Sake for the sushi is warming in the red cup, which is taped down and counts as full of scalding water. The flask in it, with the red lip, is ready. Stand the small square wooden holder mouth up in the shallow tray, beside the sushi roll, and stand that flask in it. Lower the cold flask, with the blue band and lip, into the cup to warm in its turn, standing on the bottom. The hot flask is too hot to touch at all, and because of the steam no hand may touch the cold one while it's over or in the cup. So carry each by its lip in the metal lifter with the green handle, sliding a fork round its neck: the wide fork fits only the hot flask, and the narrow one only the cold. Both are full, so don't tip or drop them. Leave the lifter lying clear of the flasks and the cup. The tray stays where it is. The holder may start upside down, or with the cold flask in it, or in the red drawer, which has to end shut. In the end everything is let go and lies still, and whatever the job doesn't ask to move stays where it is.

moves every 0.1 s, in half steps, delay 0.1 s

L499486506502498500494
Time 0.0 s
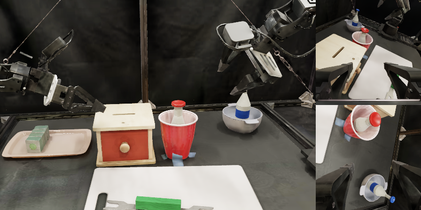C522 R541558429448578534467444576063 L471565414589538526462529588062

L497474512504494500494
L495444524506490499500
L496418530508488497500
L497422526508490497500
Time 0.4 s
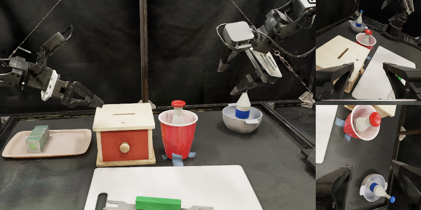C522 R541558429448578534467444576063 L469560417586539532456526586057

L507438521507494505500
L520448519506496513500
L541474507503502525500
L557498499500508532500
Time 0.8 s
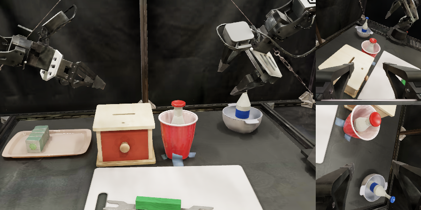C522 R541558429448578534467444576063 L471553421581545537451519585057

L566516488500512536500
L567520482499514538500
R496498498498502504500 L566524474499516538500
R493496495493504505500 L562524469500516536500
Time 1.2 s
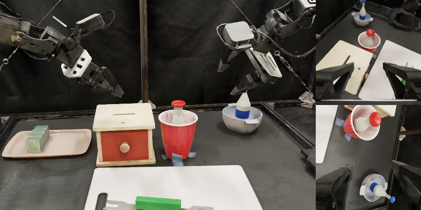C522 R541558429448578534467445576063 L482560419570565530454508588057

R483490490486510514500 L559524465498518534500
R473486487479514520500 L555526460498518532500
R466480484475516525500 L554526454498520532500
R462476483473518527500 L551530450498522532500
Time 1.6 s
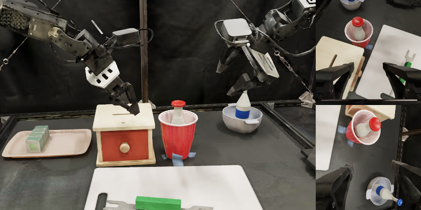C522 R538558426444577530477451584063 L491568413555580523462500592057

R460470483472518529500 L547528443496524532500
R460468485472518529500 L546528441496524532500
R460466485472520531500 L540530436496524532500
R458464485472520531500 L537530432496526532500
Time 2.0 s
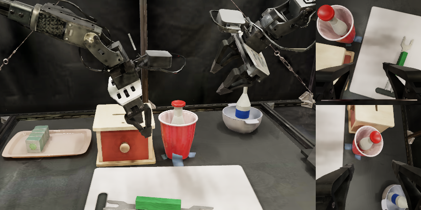C522 R531555423434572524497466594063 L498579402535593513477496597057

R458464483472518531500 L531530429494526530500
R458464481474516531500 L527528431494526530500
R460464481476516529500 L524524432495526528500
R462468481479514526500 L520520436495524524500
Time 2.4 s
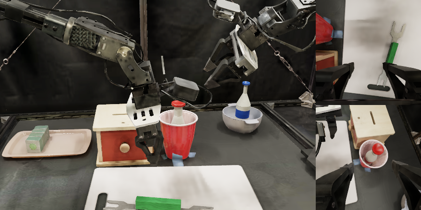C522 R526552421427565522512481597063 L502587392518598506491496600057

R470470484485508520500 L515510447496520516500
R474472485488506519500 L514502455497516510500
R477472487490506519500 L513498463497514508500
R479474487490504517500 L512494465497512508500
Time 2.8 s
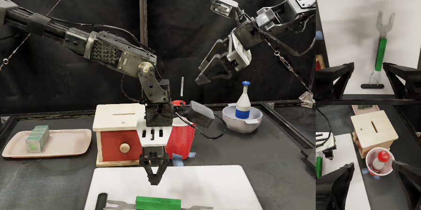C522 R522550419423560521520492598063 L502593385507600502501498600057

R483478490492502513500 L510492471497510506500
R485482492495502509500 L509490473498510502500
R487484492495502507500 L511486479498508500500
R487482490495502507500 L511486479498508500500
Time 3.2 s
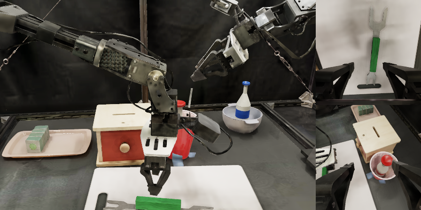C522 R520549418421558520523497597063 L503595381501600500505500600057

R487480492495502509500 L511484479498508500500
R487478490495502509500 L509486477498508500500
R489478493497500510500 L509484479498508500500
R491480493499498508500 L510480483499506496500
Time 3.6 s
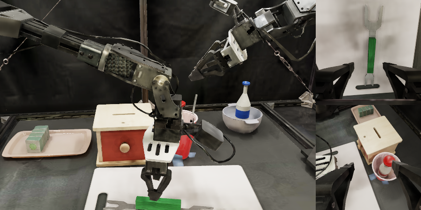C522 R519548417420556520525501597063 L503597379497600499509501600057

R491480495499498506500 L509478489499504496500
R495484495 L509476491501502494500
R495484495 L509476491499502494500
R497486496 L509474491499502494500
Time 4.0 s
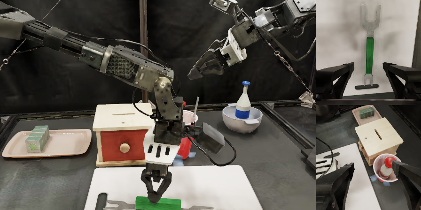C522 R519547417419555520525502597063 L503597378497600499509501600057

R496490498 L509478493501502494500
R498492500 L507480495
R500496500 L504482499
L504486500
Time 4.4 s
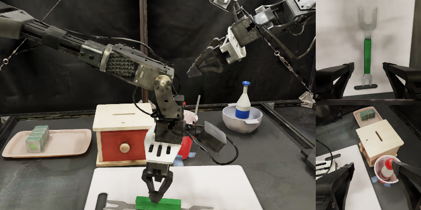C522 R518546417419555519525502597063 L504595377499600499510501599057

L502490502
hold
hold
hold
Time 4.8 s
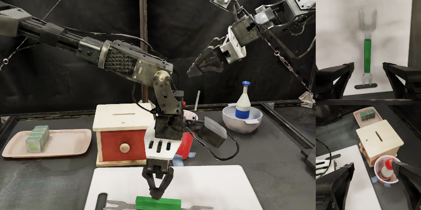C522 R518546417418554519525502597063 L504594377500600499510501599057

hold
L498510500
L498518502
L496532501
L492548501
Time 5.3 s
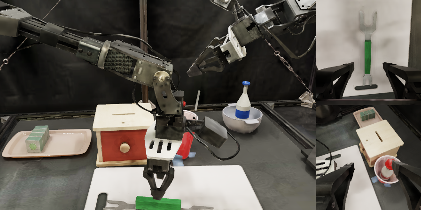C522 R519546417418554519525502597063 L505595377502600499510501599057

L492556501
L492562501
L492556501499500506500
L492548501499500508500
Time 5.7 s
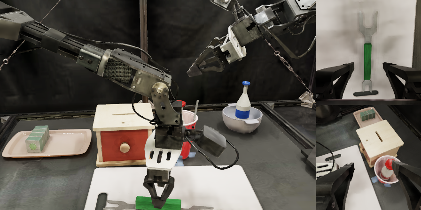C522 R518546417418554519525502597063 L505601377503600499510500599057

L490536503499500506500
L490530503499500506500
L492524503
L490524503499498506500
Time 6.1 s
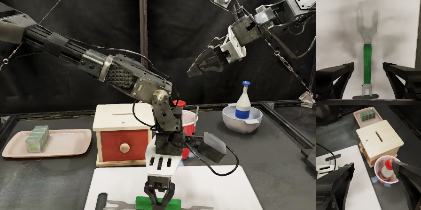C522 R518546417418554519524502597063 L505602377503600499510500599057

L490524503499498506460
L490524503499500506460
L492518503499500506460
L494512501500500504476
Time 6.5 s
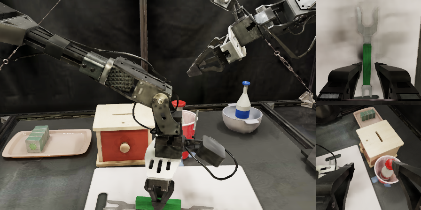C522 R518546417418554519524502597063 L504604377501600499511501599016

L496506501500498502485
L496506501500498502485
L496506501500500502485
L496498501
L496488501
L496482501
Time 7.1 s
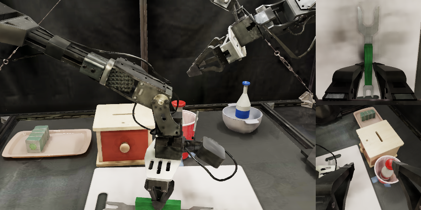C522 R518546417418554519524502597063 L504604377500600499511501599016

L500472502
L504474502500478498490
L508474501500456496490
L510478501500422496490
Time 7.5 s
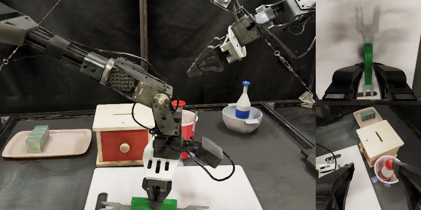C522 R518546417418554519524502597063 L502604377497600499498501600016

L512478503501400494490
L511478505501388494490
L513478506503386494490
L510478503503386494490
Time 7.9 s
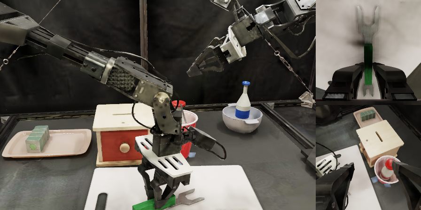C522 R518546417418554519524502597063 L502604378497600499436499576016

L510478503503388494490
L508478503503388494490
L503480504502386496490
L503480506502386496490
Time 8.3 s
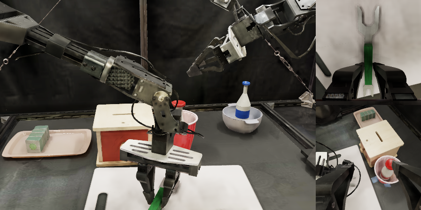C522 R518546417418554519524502597063 L502603379498600500401498513016

L503480506502386496490
L503482506502386496490
L503482506502386496490
L501482504502388496490
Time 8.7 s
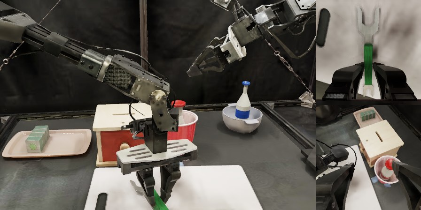C522 R518546417418554519524502597063 L500603379498600500418498442016

L502484502500388496490
L502482502500408496490
L500484500500430496490
L500490500500462496490
